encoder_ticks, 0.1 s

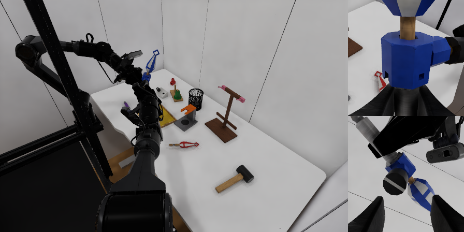R joints 55 58 -28 -12 -28 -110, 178 -22 338, 49 87 3, -44 22 87, 40. L joints -23 58 -43 -67 44 71, 208 64 299, 32 -85 -42, -87 -43 21, 18. Camera -83 -512 696, 46 59 -67, 79 -61 0
2669,2706,1735,1910,1730,801,40,1788,2713,1563,1281,2554,2852,18

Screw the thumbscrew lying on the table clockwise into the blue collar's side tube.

2667,2708,1742,1910,1724,806,40,1785,2711,1556,1284,2535,2845,0
